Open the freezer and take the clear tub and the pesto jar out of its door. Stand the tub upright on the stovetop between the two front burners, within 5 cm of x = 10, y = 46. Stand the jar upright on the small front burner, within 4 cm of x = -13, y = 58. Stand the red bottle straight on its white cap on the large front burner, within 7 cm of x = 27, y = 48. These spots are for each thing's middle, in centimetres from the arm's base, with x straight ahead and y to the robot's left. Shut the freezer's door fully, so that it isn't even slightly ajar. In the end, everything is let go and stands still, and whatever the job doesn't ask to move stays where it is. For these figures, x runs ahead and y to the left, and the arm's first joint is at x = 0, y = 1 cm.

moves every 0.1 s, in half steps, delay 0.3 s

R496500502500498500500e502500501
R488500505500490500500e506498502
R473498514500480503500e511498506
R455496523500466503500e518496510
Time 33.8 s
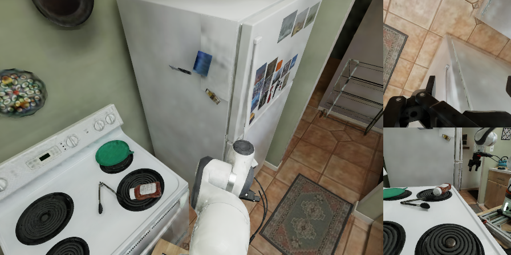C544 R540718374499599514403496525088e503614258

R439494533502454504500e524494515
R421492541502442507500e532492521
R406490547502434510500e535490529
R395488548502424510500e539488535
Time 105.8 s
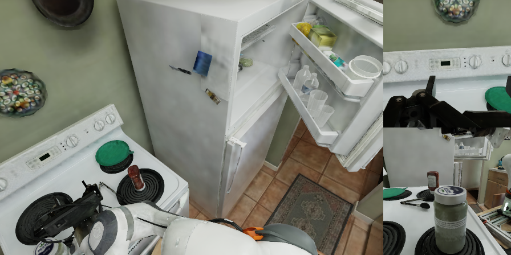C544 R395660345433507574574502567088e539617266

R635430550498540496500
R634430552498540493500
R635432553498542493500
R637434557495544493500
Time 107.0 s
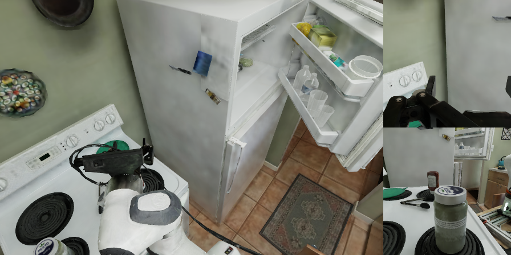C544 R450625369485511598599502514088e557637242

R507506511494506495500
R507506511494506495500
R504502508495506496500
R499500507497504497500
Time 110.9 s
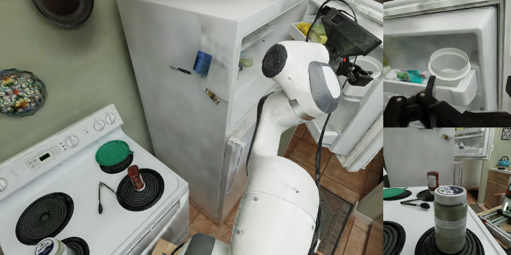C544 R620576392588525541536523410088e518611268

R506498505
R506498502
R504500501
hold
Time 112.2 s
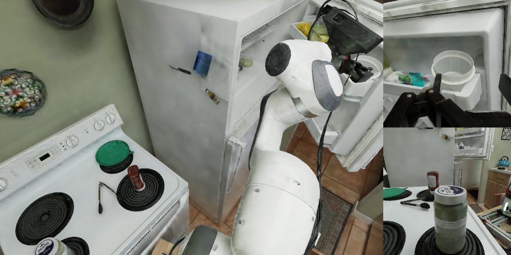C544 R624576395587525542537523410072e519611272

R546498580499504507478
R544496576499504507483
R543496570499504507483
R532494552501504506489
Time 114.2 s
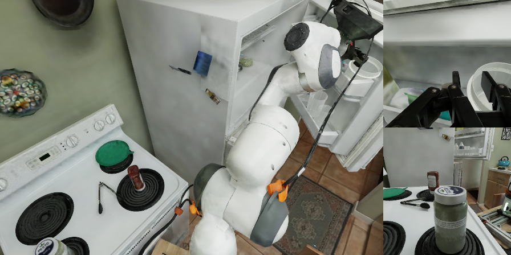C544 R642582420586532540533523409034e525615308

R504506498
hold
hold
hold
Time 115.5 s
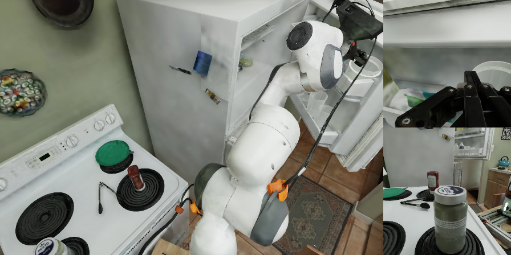C544 R643582420586533540533525409003e525615309

hold
hold
hold
hold
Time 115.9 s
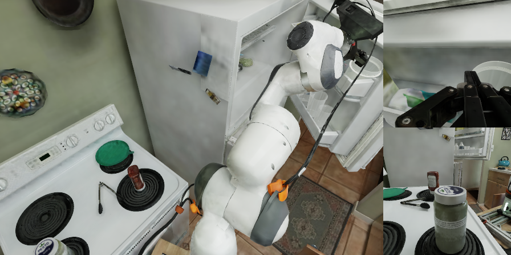C544 R643582420585533540533524409003e525616309

R496486507488496490498
R494470516478492479498
R488462521472488471498
R488456521467488467498
R463456513476492472498
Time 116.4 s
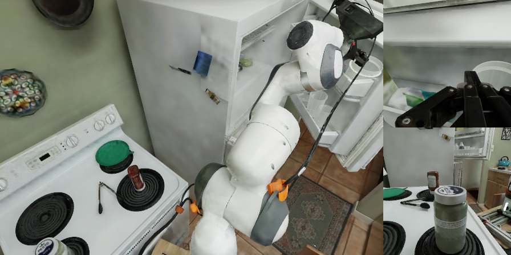C544 R642582421585533540535521409003e525616309

R440454507485496480498
R439462501493498486498
R421474492498498493498
R413484482
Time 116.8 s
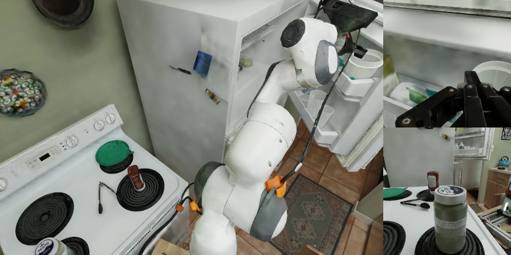C544 R639578424587529540541503409003e525616311

R401492478
R419500479
R417514472505496504498
R415524468503496505498
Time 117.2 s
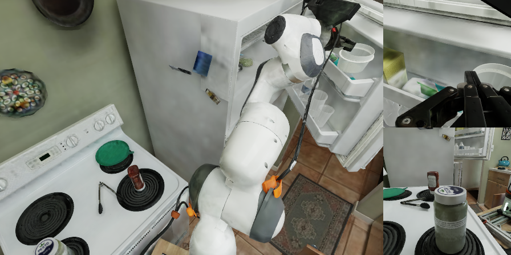C544 R630574425589526539541497409003e523615308

R404530465503494505498
R419528472505492504498
R416532467505490504498
R415538461502490504498
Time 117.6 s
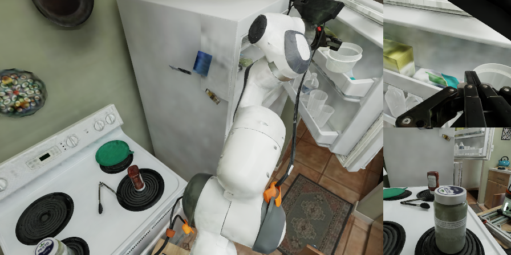C544 R618573423589526538540498409003e520612301

R407542456502488504498
R421538463503488503498
R418538461503488503498
R415540458503488503498
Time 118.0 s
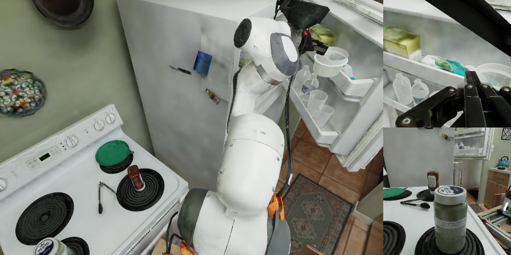C544 R609575421587527540542498409003e519611293

R407542456503488503498
R421536463503490503498
R418536461503490503498
R417538459503490503498
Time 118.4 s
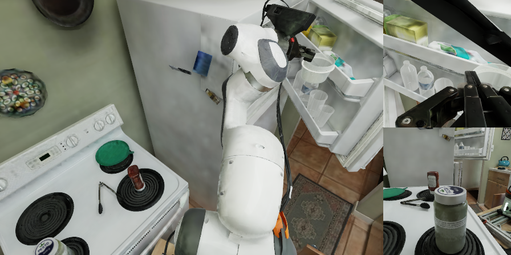C544 R596579416585530544547498412003e518610281

R410540459504488501498
R426534464504490501498
R425534461504490501498
R422536459504490501498
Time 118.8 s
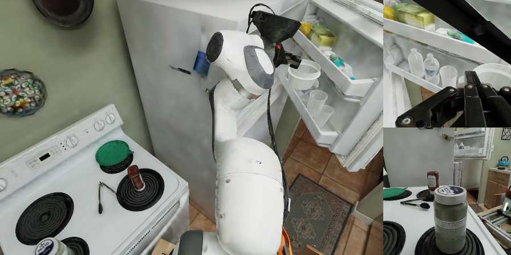C544 R585582412582532547550498414003e517610273

R412538458504490501498
R427534463506490502498
R424534463506490502498
R423536462506490502498
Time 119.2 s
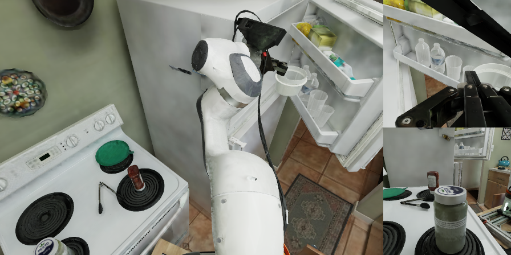C544 R575585409580534550554497416003e517611267

R418538461505490504498
R429536467505490504498
R436534468505492504498
R446532471505492504498
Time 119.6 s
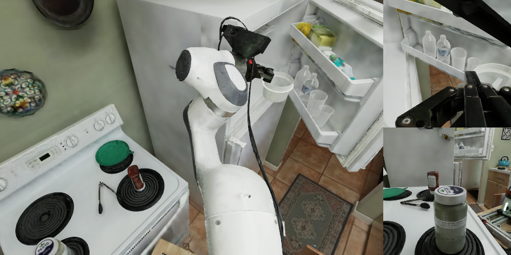C544 R562589404577535553557497418003e517613259

R451530475505492504498
R457528477506494505498
R463526479506494505498
R468524482506494505498
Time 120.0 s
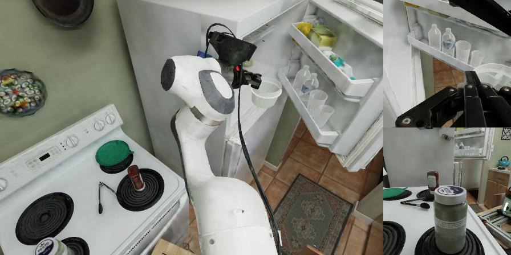C544 R553591401576535555560497420003e517615255

R472522484506496505498
R474520484505496504498
R476520485506496502498
R475518487506496502498
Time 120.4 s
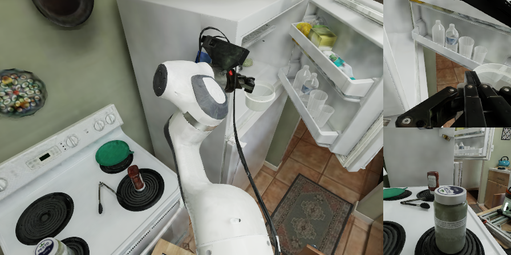C544 R548593399574536557562497421003e517615252

R479518488507496504498
R485516490506496505498
R491514490506496505498
R494512492507498504498
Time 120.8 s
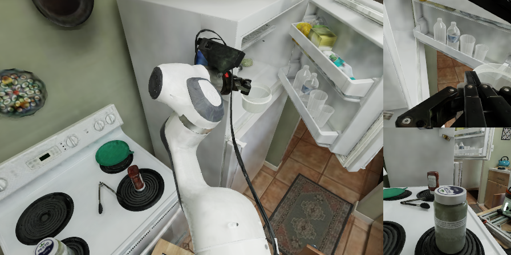C544 R546594398574536557562497422003e517616251

R494512492506498502498
R495514493506498502498
R495510493
R499506494
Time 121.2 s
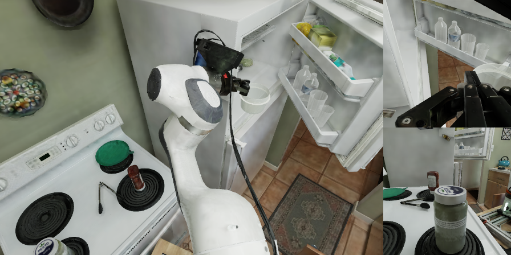C544 R545594398573536558563498422003e518616250

hold
R506498502
R505496507
R502496507
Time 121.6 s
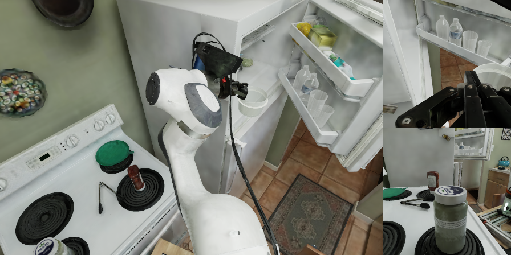C544 R543596397572537558563500422003e519617249

R499496507
R498496509
R498496509
R499498507
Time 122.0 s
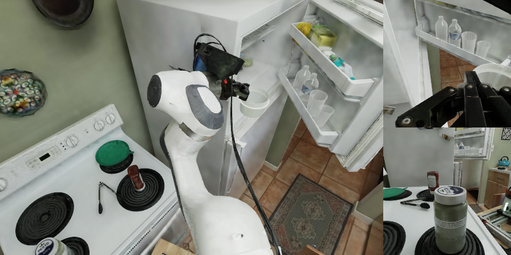C544 R544596396573536559563500422002e520618248

R501498506
R502498504
hold
hold
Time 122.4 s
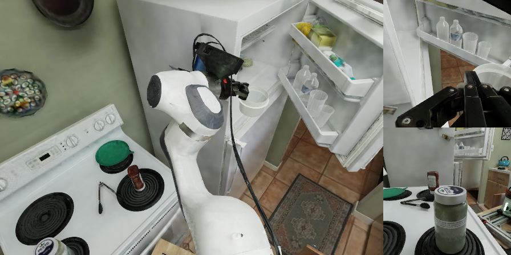C544 R544596396572536559563500423002e520617248

R502496501
R500496500
R500496500
R500496500
R500496500
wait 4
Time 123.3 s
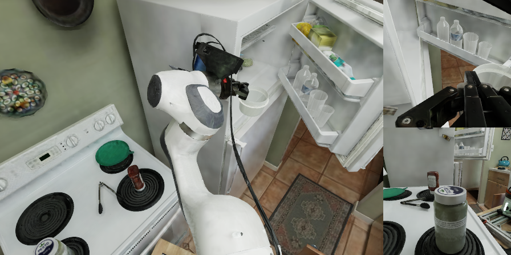C544 R544596397572536559563500423002e519617248

hold
R486506507500498500498e502500501
R439524530503488497498e505498507
R368554559506474492498e511496515
R280594580509456486498e518494523
R315588560507464488498e518496515
R263620547507452488498e522496518
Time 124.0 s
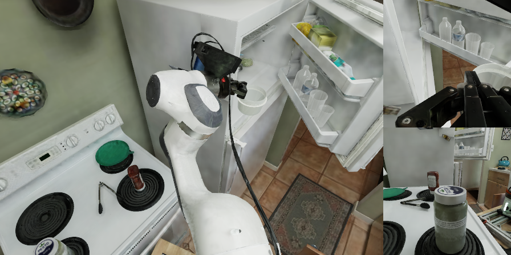C544 R543596398572535560564500423002e519617249

R208654522509436489498e526496519
R266626506508448494498e525500510
R217670465505436494498e526498516
R313620462503454497498e520502507
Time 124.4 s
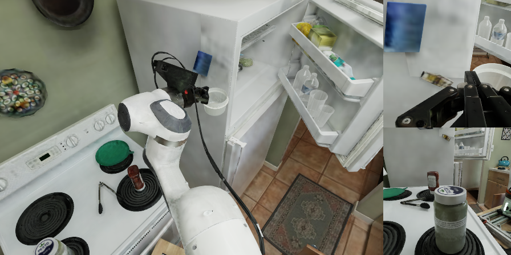C544 R508610411557527577581498441002e520615254

R254668420500436497498e521500512
R330624432498454499498e519502505
R279680378494436498498e520500514
R349632400496454499498e518500507
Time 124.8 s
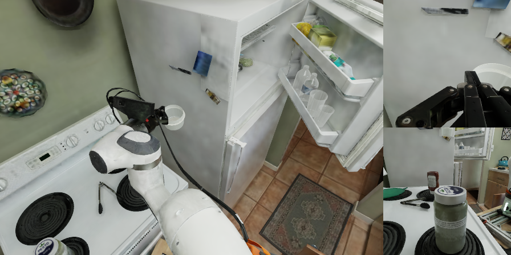C544 R471629411535523591593497464002e522614258

R314684345490440499498e517500514
R378632380493458499498e515500507
R359676328486444498498e514500512
R369702292480438496498e515500513
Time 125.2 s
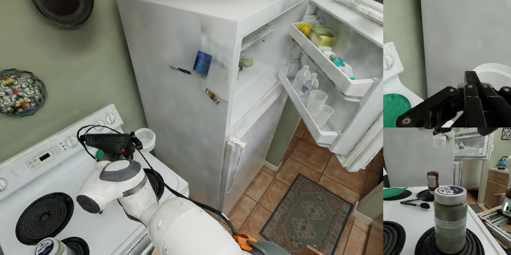C544 R436654396505526597600495496003e523613261

R409658331484450497498e515500507
R437658325484454494498e515500507
R463632344484460494498e515502504
R477606371487468494498e514502502
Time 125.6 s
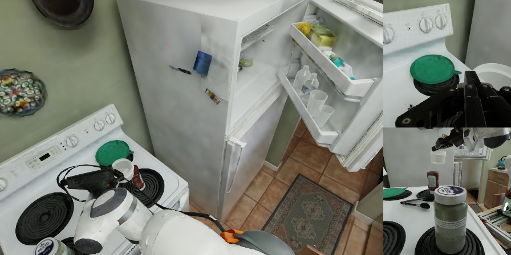C544 R413680372477534591596495526003e523613264

R494566417493482496498e514502499
R503528459497492500498
R508508481
R507502488
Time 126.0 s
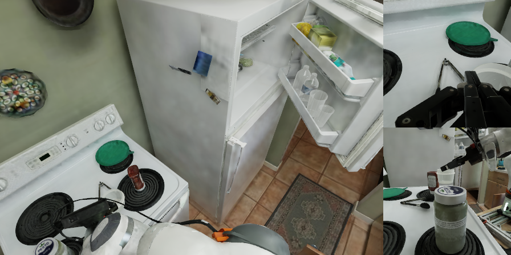C544 R405700351461542582589495545003e523612266

R509502489
R509502489
R509502489
R508498491
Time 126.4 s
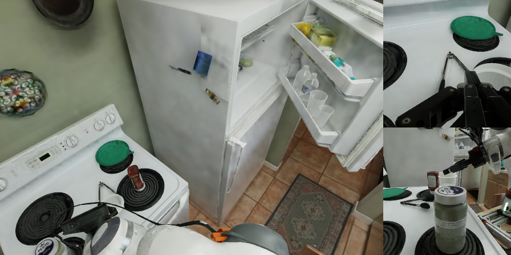C544 R405702348460543581589496546003e523612266

R507494495
R506492499
R504494501
R503498503
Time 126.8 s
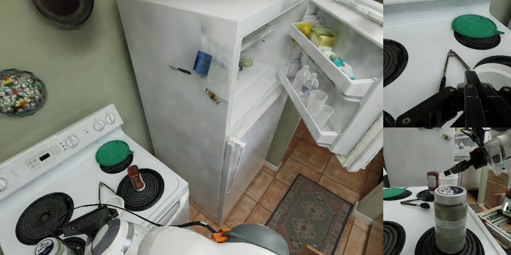C544 R405703347459543580588496547003e524612266

hold
hold
R499532502
R497562500
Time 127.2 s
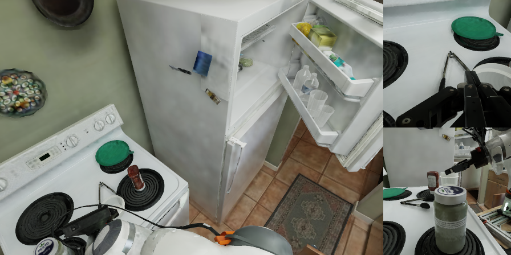C544 R406702347459542581588496547003e525613265

R497590500
R495584503
R490582502
R485574503
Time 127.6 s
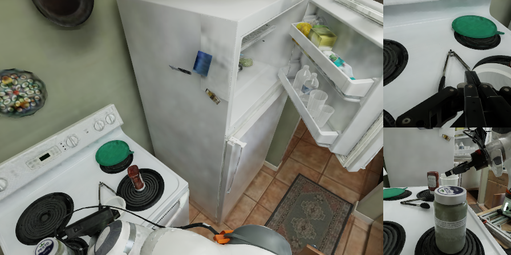C544 R407704347458542580588497548003e525613265

R483568502
R483562502
R483552502
R483542502
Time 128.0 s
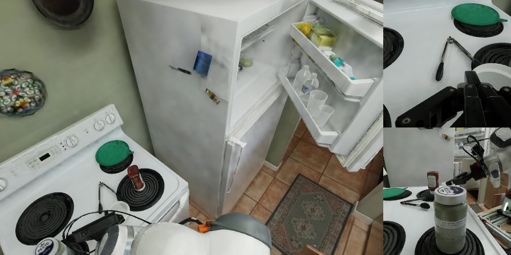C544 R408717347458543580588496548003e516611271

R480530502
R480522502
R477520502
R477520502
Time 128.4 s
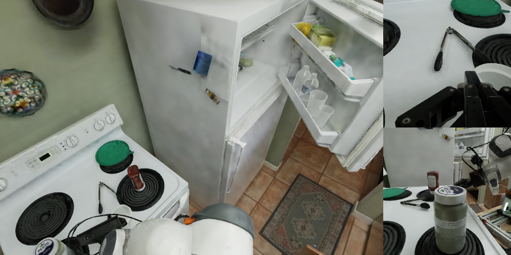C544 R409725347459544580588496547003e511610275

R477522502
R477524502
R479518501
R479514501
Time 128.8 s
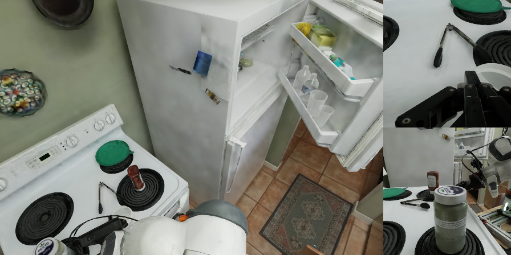C544 R409727347459544580588496547003e508610277

R482514500
R483512499
R483512499
R483512499
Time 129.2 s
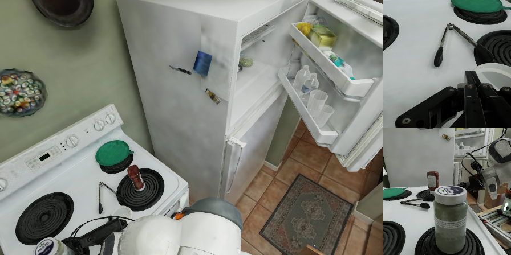C544 R408728347459543580588496547003e506610278

R484512500
R489512501
R494510501
R500510500
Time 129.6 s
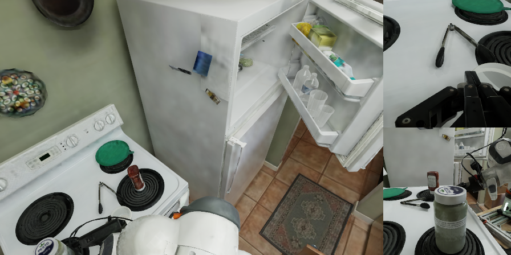C544 R407729347459542581588496547003e505610279

R506510499
R508510499
R508510499
R508510499
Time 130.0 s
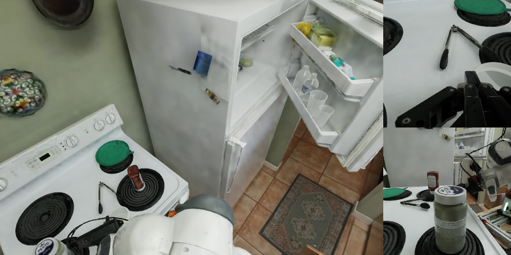C544 R405729347458541581588496547003e503610280

R508510499
R508510499
R508510499
R508510499
R503506500
R500504500
R500504500497500497528
R500504500497500497528
R500502500497500497525
R497492503500500500515
R495482503502500501506
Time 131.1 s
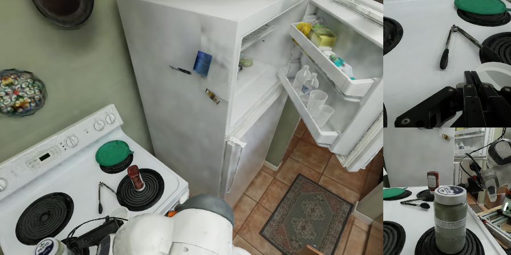C544 R405730347459542581588496547009e503610280

R495480503
R496482502
R499484502
R502486501
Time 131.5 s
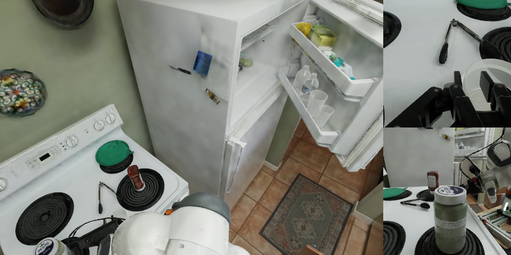C544 R405732347459543580588496547030e501610281

R504490501
R506492499
R506498499
R506486499
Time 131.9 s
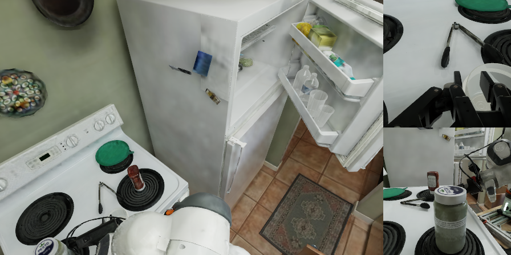C544 R404730347459543580588497547030e502610281

R506474502
R506434502
R509398502
R534376515502510501500
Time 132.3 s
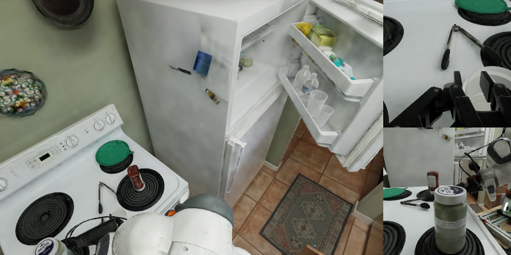C544 R404728347459543580588496547030e504610279

R560366531505518504500
R586372543506526502494
R605382549506530502494
R614390551504532501492
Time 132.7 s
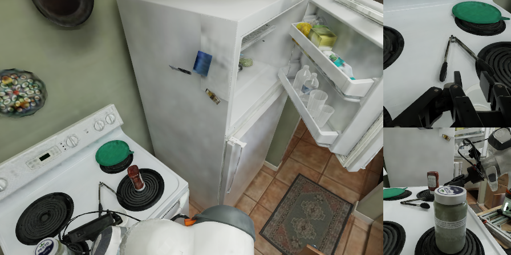C544 R405716348461543581589496545030e513610272

R617394553504534501500
R619396554504534501495
R619398557506536499500
R617400556506536499495
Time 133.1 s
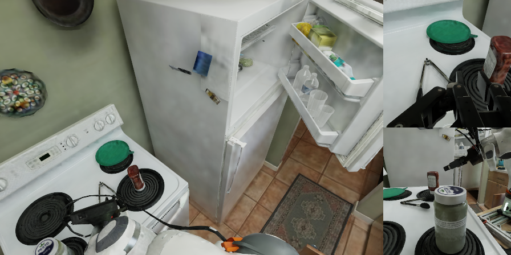C544 R417697355473541587595496531022e529615261

R617402556504538501500
R614402556503538500495
R610398558503538500500
R608396561501538498495
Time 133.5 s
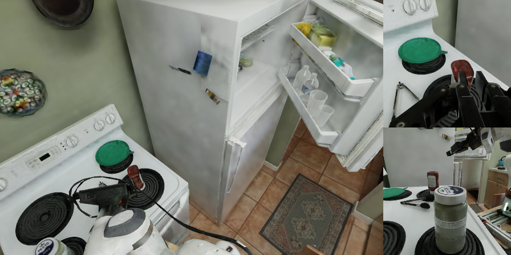C544 R432680364488538591599497514017e540621253

R604396563501540498500
R604396563501540498494
R602398564500540500500
R601398566498540499494
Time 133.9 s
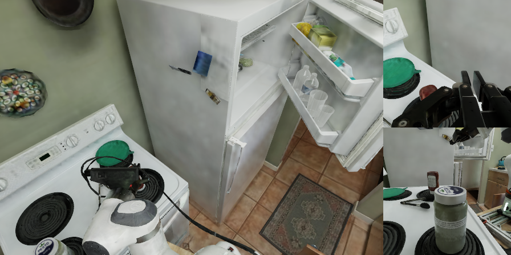C544 R448664371504536593600499497011e545626247

R601398566498540499500
R598400566498540499495
R596402569497540500500
R563438555496530499500
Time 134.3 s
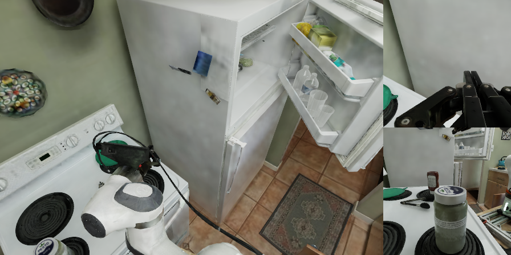C544 R463647379520533592598501479004e544627245

R534470541494520498500
R511498527493512496500
R503510521493510496500
R504512517493508496500
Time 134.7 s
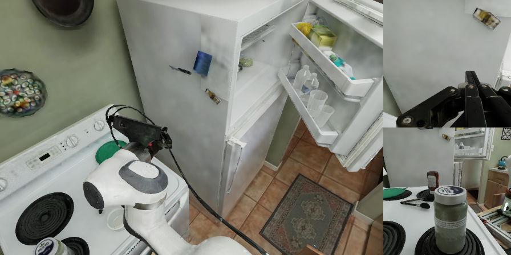C544 R476632385533532589593503464001e540625244

R506510515494508498500
R501508514496506499500
R498504512
R498502506
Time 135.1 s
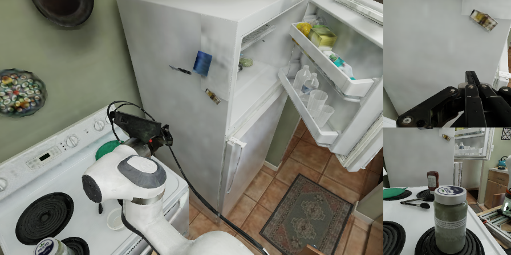C544 R477631387536533587592501462001e539624246

hold
hold
R498500496
R501500496
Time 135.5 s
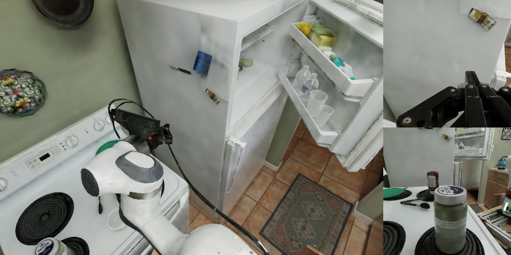C544 R477632389538534586591499460001e537622248

R501500496
R503500497
R503500497
R503500497
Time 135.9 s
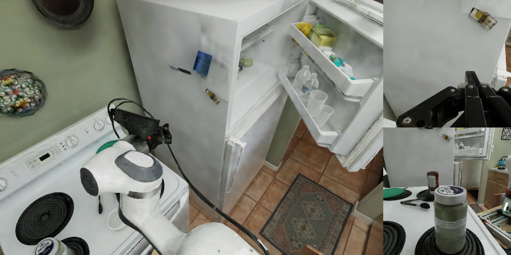C544 R477632389538534586592499460001e537622248

R503502497
R503502497
R501504498
R501504498
